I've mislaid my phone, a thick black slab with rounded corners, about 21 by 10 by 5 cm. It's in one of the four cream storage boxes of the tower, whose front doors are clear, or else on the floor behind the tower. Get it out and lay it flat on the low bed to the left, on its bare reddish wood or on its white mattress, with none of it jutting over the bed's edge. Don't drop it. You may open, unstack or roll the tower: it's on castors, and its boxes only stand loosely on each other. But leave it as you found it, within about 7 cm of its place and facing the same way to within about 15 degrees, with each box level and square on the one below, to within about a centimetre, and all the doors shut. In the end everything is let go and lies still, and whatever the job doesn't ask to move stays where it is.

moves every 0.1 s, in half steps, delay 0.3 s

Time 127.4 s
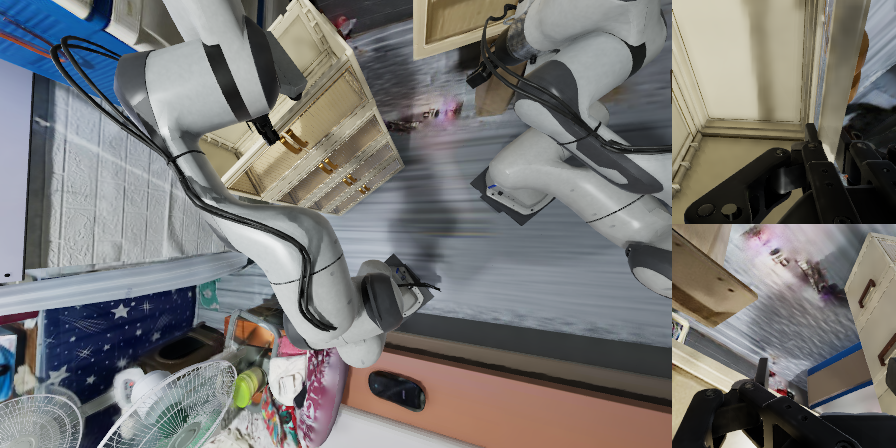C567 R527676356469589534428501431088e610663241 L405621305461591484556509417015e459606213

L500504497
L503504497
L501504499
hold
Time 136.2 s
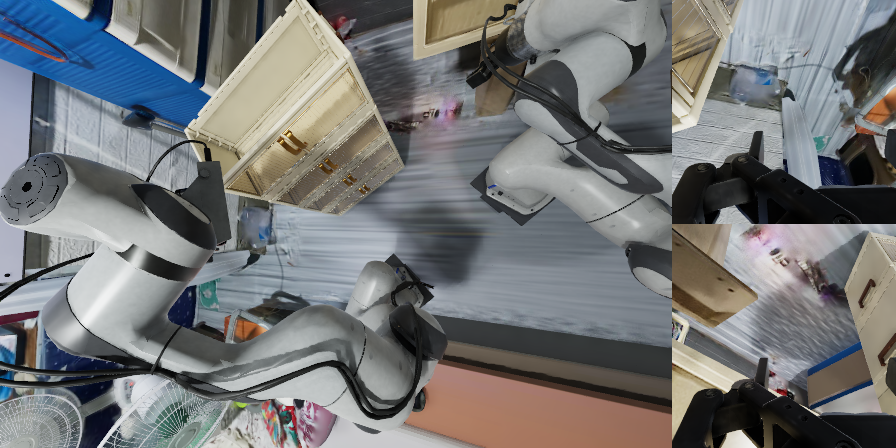C567 R527676356469589534428501431088e610663241 L380604250458590491521500402088e480610191

hold
hold
hold
hold
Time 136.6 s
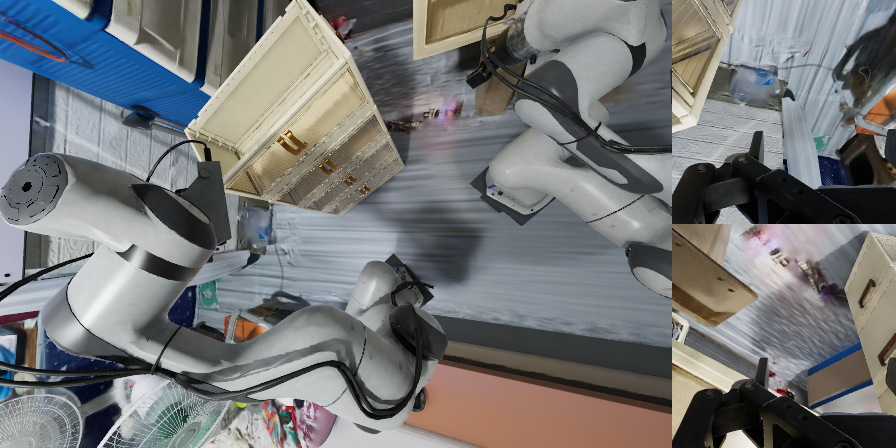C567 R527676356469589534428501431088e610663241 L380604250458590491521500402088e480610191

hold
hold
hold
hold
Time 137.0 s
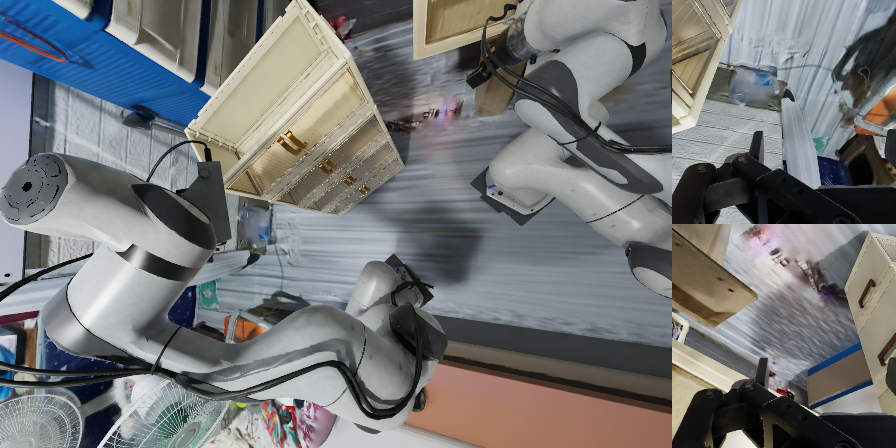C567 R527676356469589534428501431088e610663241 L380604250459591491521500402088e480610191

done
